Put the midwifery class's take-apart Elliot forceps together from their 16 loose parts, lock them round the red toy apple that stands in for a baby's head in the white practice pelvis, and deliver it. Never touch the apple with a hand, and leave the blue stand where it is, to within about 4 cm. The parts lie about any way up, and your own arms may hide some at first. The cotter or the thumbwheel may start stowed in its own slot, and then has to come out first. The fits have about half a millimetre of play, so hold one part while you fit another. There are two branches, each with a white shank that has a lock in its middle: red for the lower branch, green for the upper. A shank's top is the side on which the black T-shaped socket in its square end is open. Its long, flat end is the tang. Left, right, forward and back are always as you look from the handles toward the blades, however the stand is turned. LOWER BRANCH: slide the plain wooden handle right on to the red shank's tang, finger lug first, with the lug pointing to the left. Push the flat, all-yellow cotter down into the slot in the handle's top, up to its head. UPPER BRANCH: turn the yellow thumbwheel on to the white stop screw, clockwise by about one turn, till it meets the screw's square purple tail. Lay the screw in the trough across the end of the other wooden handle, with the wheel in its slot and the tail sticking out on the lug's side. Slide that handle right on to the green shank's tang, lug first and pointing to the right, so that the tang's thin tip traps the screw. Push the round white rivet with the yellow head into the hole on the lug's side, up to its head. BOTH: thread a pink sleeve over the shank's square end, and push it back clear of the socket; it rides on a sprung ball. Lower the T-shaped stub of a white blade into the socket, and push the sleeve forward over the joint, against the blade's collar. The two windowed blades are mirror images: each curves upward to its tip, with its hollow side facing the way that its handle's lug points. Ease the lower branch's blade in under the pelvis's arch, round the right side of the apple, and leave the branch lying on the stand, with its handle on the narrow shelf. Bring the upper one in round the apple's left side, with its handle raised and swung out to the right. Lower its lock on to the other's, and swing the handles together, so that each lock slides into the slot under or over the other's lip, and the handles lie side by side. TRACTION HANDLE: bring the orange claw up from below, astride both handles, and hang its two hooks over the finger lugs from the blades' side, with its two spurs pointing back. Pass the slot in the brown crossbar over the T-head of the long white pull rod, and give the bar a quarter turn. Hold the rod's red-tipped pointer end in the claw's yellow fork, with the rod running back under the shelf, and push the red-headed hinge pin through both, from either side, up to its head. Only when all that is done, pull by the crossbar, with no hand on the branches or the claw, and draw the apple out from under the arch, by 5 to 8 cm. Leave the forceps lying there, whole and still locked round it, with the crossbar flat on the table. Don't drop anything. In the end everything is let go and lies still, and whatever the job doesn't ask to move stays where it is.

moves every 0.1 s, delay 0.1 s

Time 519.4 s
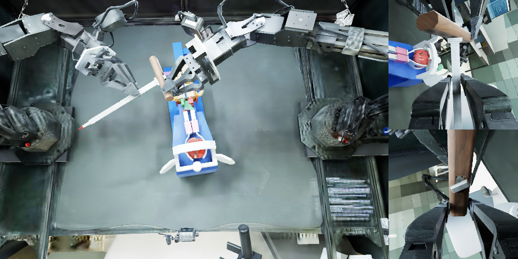C576 R481625301417528452528596509024 L468630301580515442487410459011

R498504500 L503487503471506485491
R498503500 L503487504472506486491
R498503500 L503488504482503490490
R498503501 L503489504490500493491
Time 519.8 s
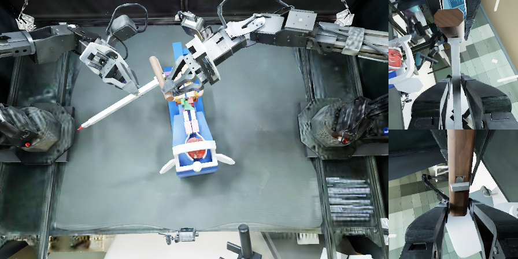C576 R481625301417528452528596509024 L468629301574487434473404488011

R498503501 L504490504496498495491
R499502500 L504490504497497496491
R499504500 L504489504498497496491
R498503500 L504490504498497496491
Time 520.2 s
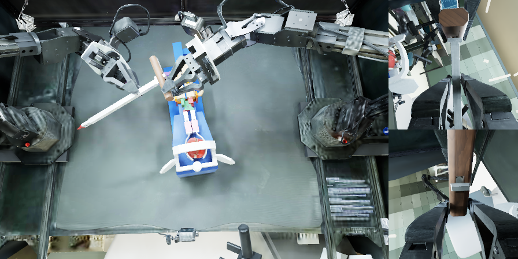C576 R481625301417528452528596509024 L468629301574485434472404490011

R498503500 L503490504498497496490
R499504500 L503489504498497496491
R498503500 L503489504498497496491
R498503500 L503489504498497496490
R499503499 L504490504498497496490
R499504501 L504490504498497496491
R499502501 L504490504498497496491
R499503500 L503489504498497496490
R498503500 L504490504498497496491
R498503500 L504490504494498495490
R499504500 L503489504491499493490
R499504501 L504489504492499494490
R499502500 L504490504495498495490
R498503500 L504490504497497496490
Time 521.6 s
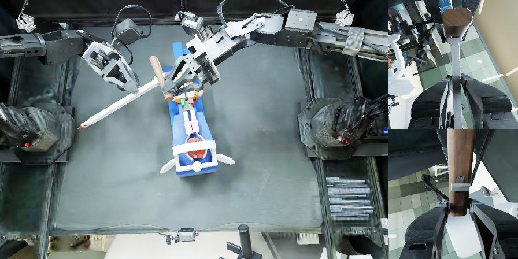C576 R481625301417528453528596509024 L468629301572480434470405496011

R499503500 L504490504498497496490
R499504500 L503490504498497496490
R499504500 L504490504498497496491
R499504500 L504490504498497496490
R499504500 L504490504498497496490
R499503500 L504491504498497496490
R498503500 L504490504498497496490
R498503500 L504490504498497496490
R499504500 L504490504498497496490
R499504500 L504490504498497496490
R498503500 L503491504498497497490
R499504500 L504490504498497496490
R499504500 L504490502498497496490
R499504500 L505489501498497496490
R498503500 L505489501498497497490
R498503500 L505489501498497497490
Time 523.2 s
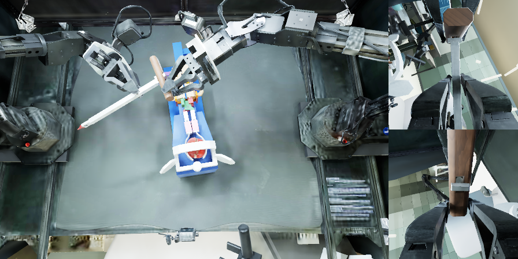C576 R481625300417528452528596509024 L468629301572479434469405497011

R498504500 L505489502498497496490
R498504500 L504490502498497497490
R498503500 L505489502498497496490
R498503501 L505489502498497496490
R498503501 L504489502498497497490
R498503501 L504490502498497497490
R498503501 L504490502498497497490
R498503501 L504490502498497497490
R498504501 L504490502498497497490
R498504501 L504490502498497497490
R498503501 L504489502499497496490
R498503501 L504490503499497497526
R498503501 L504490502499497497526
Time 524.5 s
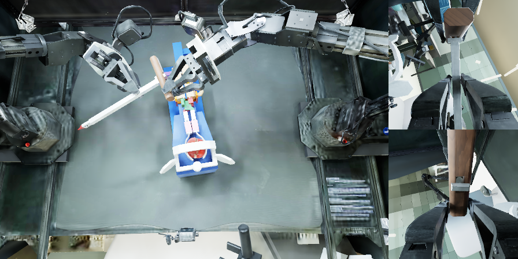C576 R481625301417529452528596509024 L469629302573478435469405497016

R498503500 L502490501499498497519
L500491499499500497500
L499492498500500497500
L500492497500500497500
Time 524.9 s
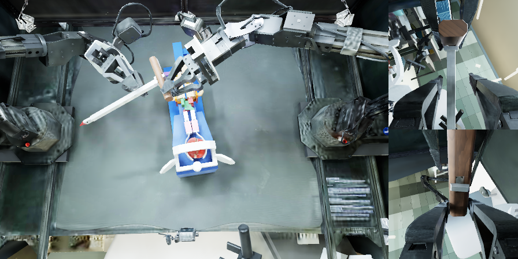C576 R481627301417529453528595510024 L469628302574477437469405498035

L500492498500500497500
L499492497500501497500
L499492497500501497500
L499492496500501497500
L499493497
L499493497
L499493497
L499493497
L499493497500501497500
L499494498
L500495498
L500495499
L500495499
L500495499
L500495500
L500495499
L500496499
L500495499
L500496499
L500496499
L500495499
L493499505
L486503512
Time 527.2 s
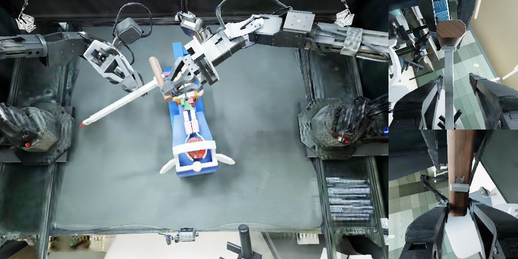C576 R481626301417529453528595510024 L469628302573476436468405498035

L480500524504500497500
L477495532506500495500
L483485531516504490500
L491478527525506485500
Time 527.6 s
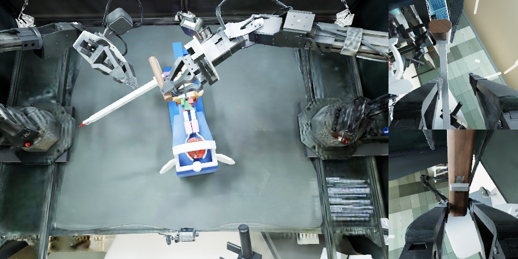C576 R481626301417529453528595510024 L462626310570478432462408491035

L498477519531508483500
L502479515533508483500
L505483513533508482500
L506484513533508481500
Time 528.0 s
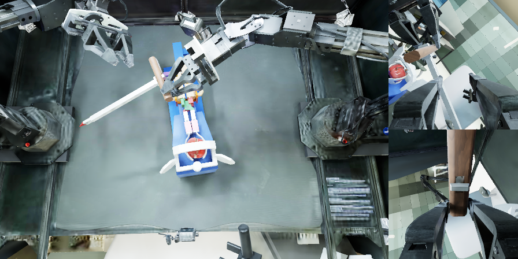C576 R481626301417529453528595510024 L462619314560492420445424466035

L506486513533508482500
L507488512533508482500
L507490512533508481500
L508491510533509481500
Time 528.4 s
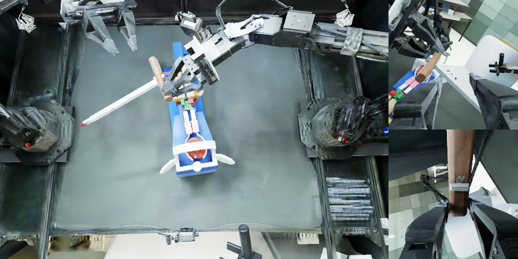C576 R481626301417529453528595510024 L464615319552518416425462446035

L508493511533510481500
L509496511532510482500
L510500511532510483500
L511502512532510483500
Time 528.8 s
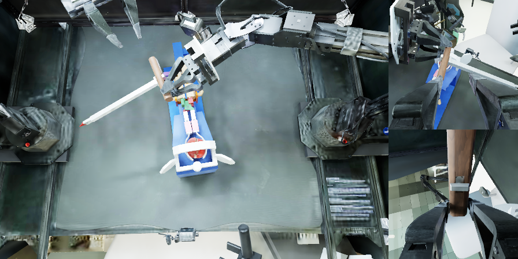C576 R481626301417529453528595510024 L466614323548541422414502449035

L515511504529510486500
L517519497525509488500
L516521488515505493500
L513520483507502497500
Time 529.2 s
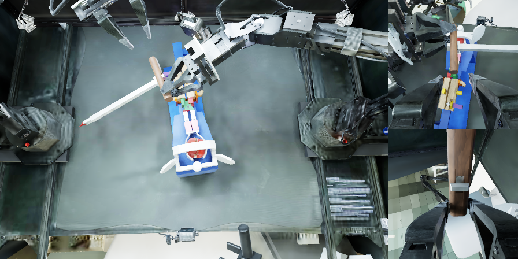C576 R481626301417529453528595510024 L471620324546557432411528464035

L507511487
L502502492
L499496496
L498495498
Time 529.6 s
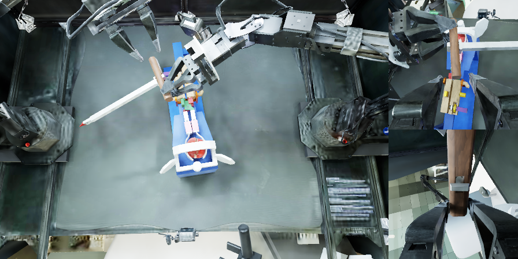C576 R481626301417529453528595510024 L474624321545558433411529465035

L498495498
L498495497
L498495498
L498495498
L498495498
L498495497
L498495498
L499496498
L499498499
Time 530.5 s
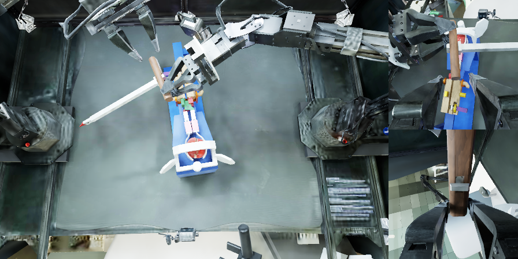C576 R481626301417529453528595510024 L473623321546558433411529465035

hold
hold
L500498499
hold
hold
hold
L500498499
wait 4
L503505497500499501500
L506511494499498502500
L508513490
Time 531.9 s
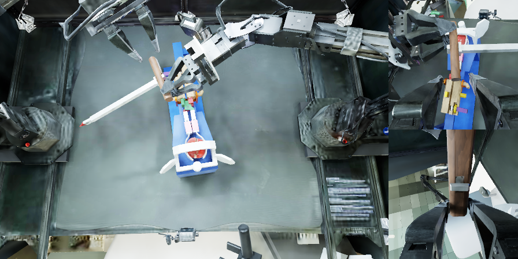C576 R481626301417529453528595510024 L474624320547558433412529464035

L509513488
L506508492
L502504496
hold
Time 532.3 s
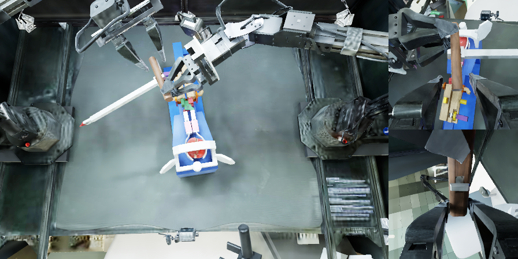C576 R481626301417529453528595510024 L476627317547558433412528463035

hold
hold
hold
hold
L500500501501500500465
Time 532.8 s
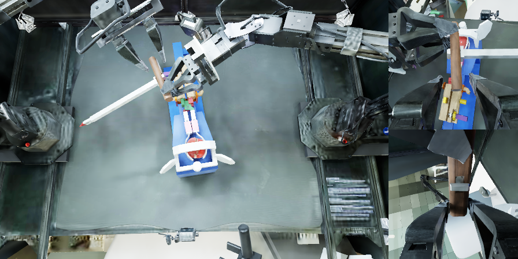C576 R481626301417529453528595510024 L476627317547558433412528463035

L500500501501500500465
L500500500500500500479
L500499500500500500488
L500500500500500500488
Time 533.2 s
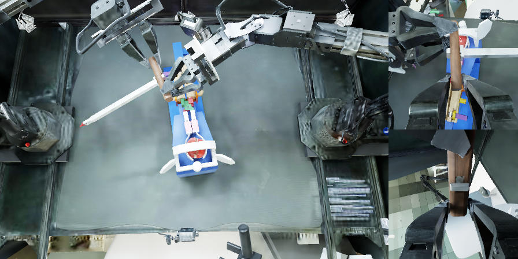C576 R481626301417529453528595510024 L476628317546559434412528463014

L500499500500500500488
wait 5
R500501500500500499518
R500500500500500500518
R500501500500500500515
hold
hold
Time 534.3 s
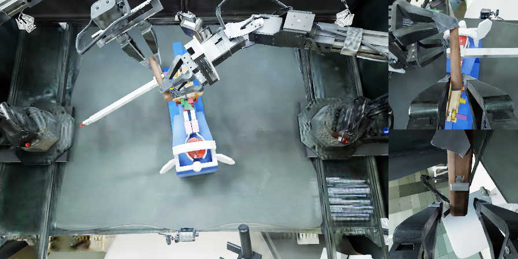C576 R481626301417529453528595510040 L476628317546559434411528463014

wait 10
R509497505
R517494509
R525494518502501500500
R527496525503501501500
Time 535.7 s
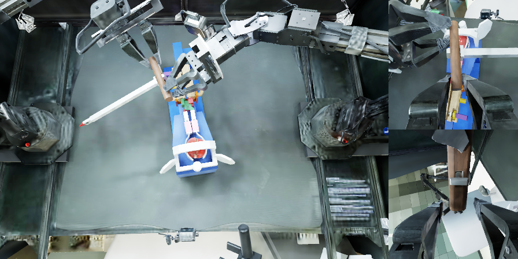C576 R485625303417529453528595511040 L476627317547559434412528463014

R525508538508502503500
R523520548513503504500
R521529556516504505500 L496506509500496501490
R521532558518504506500 L491512519499491502490
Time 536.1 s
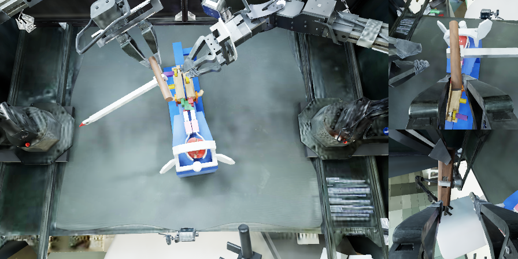C576 R493629318414531460522594526040 L476627317547559434412528463013

R521537558518504506500 L483521532498484505490
R522540557518504505500 L478527544498479506490
R525541556519505505500 L475532548497476507490
R527541554519505504500 L474534549496475507490
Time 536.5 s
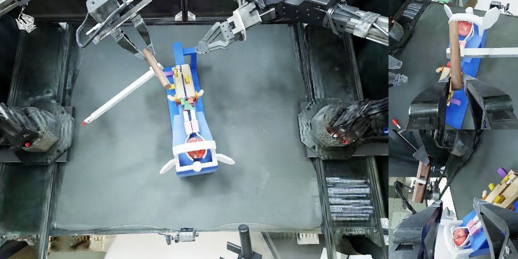C576 R500642339410532472515585551040 L470634329557560444421523444013

R529542552519505503500 L473535548496475507490
R531543551520505503500 L472537547495474507490
R534543549521505502500 L471539545495474507490
R537543546521506502500 L471540545494473506490
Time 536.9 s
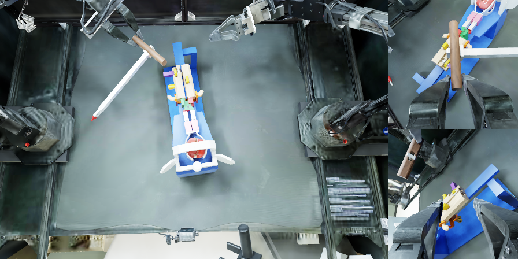C576 R509654355407534485514569571040 L462644343567561457437516424013

R539544543521506501500 L472542543494473505490
R541544541520507500500 L473543542493472504490
R543545538521507498500 L476545540493472504490
R544546536521507497500 L479549538492472504490
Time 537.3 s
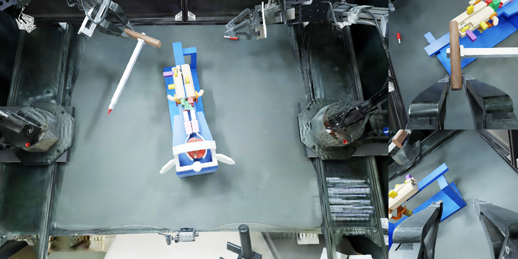C576 R522669372406535502518544588040 L454656358575562477465509407013

R544548532521507495500 L485555535492474503490
R544550529521507494500 L490560533491475503490
R537550524518506493500 L499563528491478503490
R529548519514506493500 L506564524493480502490
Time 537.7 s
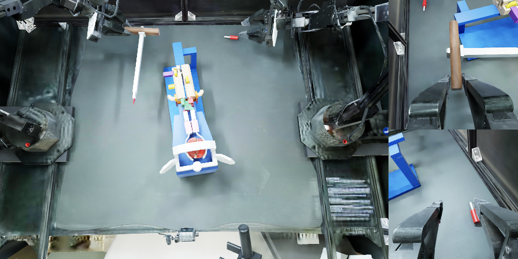C576 R537685384409537519525512596040 L450671371578562497495501400013

R511539511507504496500 L517561518494484502490
R497531506501503498500 L526558512494487502490
R493518501 L538545505495492502490
R494508499 L545531505497495502490
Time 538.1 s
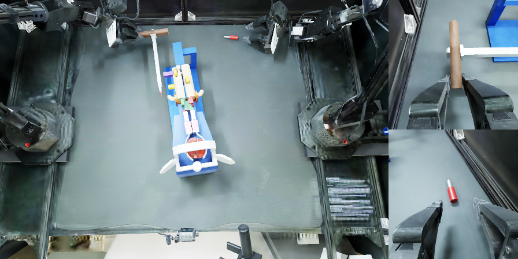C576 R541699389413541527530500595040 L458691379577563510517494402013

R497502499 L543518504498498502490
R498500500 L537512502
R497500502 L521508501
R497499504500500501500 L508507500
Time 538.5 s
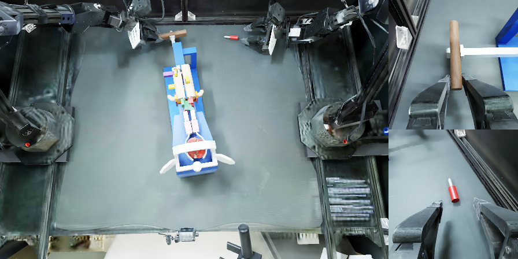C576 R541699389413541528530500595040 L472694381577563511520492402013

R497499503 L500507499
R497499501 L498507499
R497500499 L498506499
R497500499 L498506499
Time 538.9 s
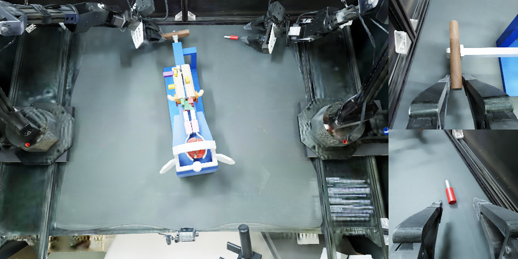C576 R540699390413540528530499595040 L473694381577563511520492402013

R498500499 L498506499
R497500499 L498506498
R497500498 L498507498
R497500498 L498506499
R498500499 L497507499
R498500499 L498507498
R497500498 L498506499
R497500498 L498506498
R498500499 L498506498
R498500499 L497509498
R497500499 L496512497
R498500499 L496511498
R497500499 L495510498
R498501498 L496506498
R497500498 L497504498
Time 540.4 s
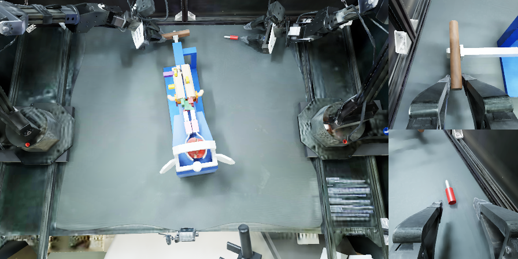C576 R540699390413540528530499595040 L473695382577563511520493402013

R498500499 L497504498
R498501498 L498503498
R497500498 L498502499
R497500498 L498503498
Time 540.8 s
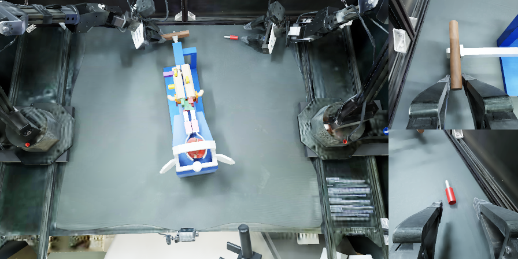C576 R540699390413540528530499595040 L472695381576564510520492402013

R498500499 L499502499
R497500498 L499502499
R497500498 L498503498
R497500498 L498503499
R498500499 L498503499
R498500499 L498503499
R498500499 L498503499
R498500499 L499502499
R498500499 L498502499
R498500498 L498502499
L499502499
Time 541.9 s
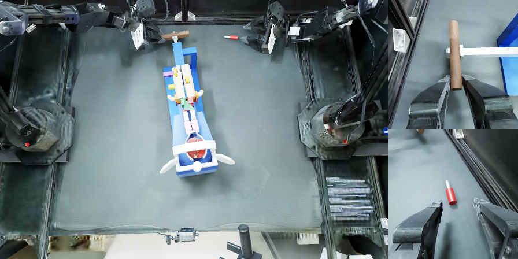C576 R540699390413540528530499595040 L472695381576564510520492402013

L499502499
L499502499
L499502499
R492505498500500500494 L499502499
R485509497500499500494 L499502499
R483511498 L498502500
R486511500 L499502499
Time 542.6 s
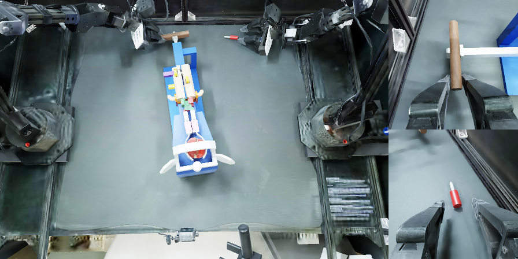C576 R536701389412540526529501596035 L472695381576564510519492402013

R490510504 L499503499
R490509504
R495506504 L499502499
R498503503 L499502499
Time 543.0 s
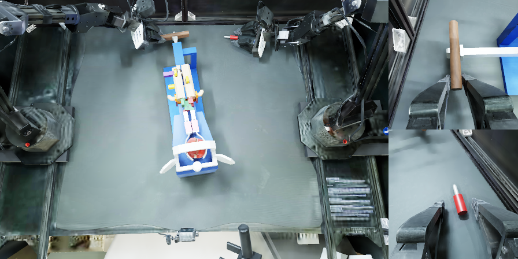C576 R532704389412540526529501596035 L472695381576564510519492402013

L499502499
R501500502 L499502499
L499503499
L499502499
L499502499
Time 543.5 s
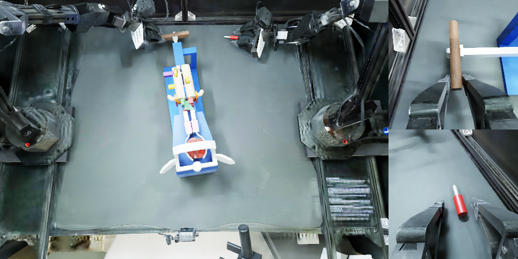C576 R532704390412540526529501596035 L472696381576564510519493402014

L499502499
L499502499
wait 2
R501500500500501500464
R501500500500501500464 L499502499
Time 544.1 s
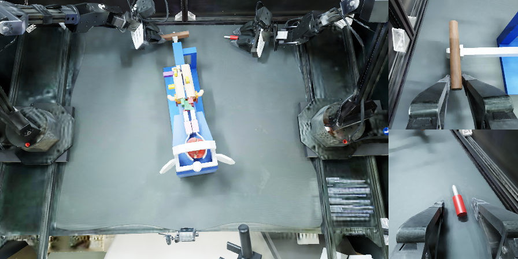C576 R532704390412540527529500596021 L472696381576564510519493402014

R500500500500500500479
R500500498499500500488
R500500499500500500488
R500500498500500500488
